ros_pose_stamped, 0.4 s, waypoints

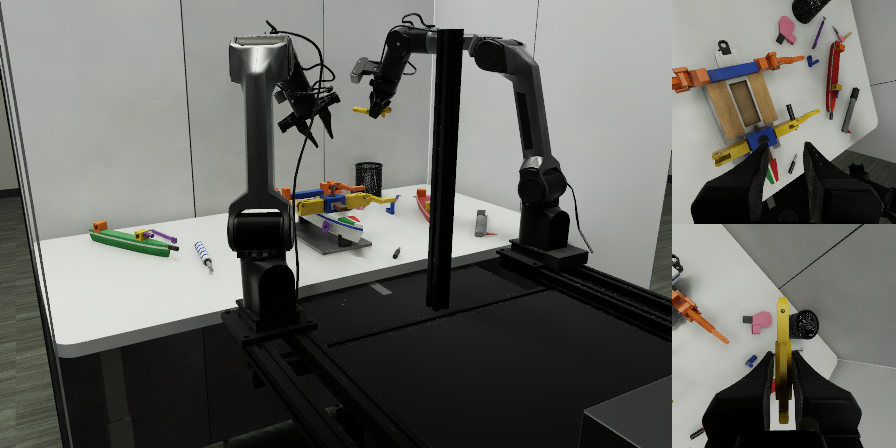R 488 -216 284, 60 -4 -80, 59 -66 47, 13. L 361 8 250, 16 -52 -84, -31 -83 46, 29. Camera -816 626 453, 84 -46 -29, -49 -87 -1
right_pose: {position: {x: 0.4882, y: -0.2162, z: 0.2836}, orientation: {x: 0.867, y: 0.386, z: 0.279, w: 0.148}}
right_gripper: {position: 0.0134}
left_pose: {position: {x: 0.3612, y: 0.0079, z: 0.2496}, orientation: {x: 0.949, y: -0.131, z: 0.121, w: 0.258}}
left_gripper: {position: 0.0292}

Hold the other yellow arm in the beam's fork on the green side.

right_pose: {position: {x: 0.4485, y: -0.1633, z: 0.3997}, orientation: {x: 0.825, y: 0.327, z: 0.415, w: 0.198}}
right_gripper: {position: 0.0000}
left_pose: {position: {x: 0.3679, y: 0.0225, z: 0.2836}, orientation: {x: 0.905, y: 0.179, z: 0.045, w: 0.382}}
left_gripper: {position: 0.0302}
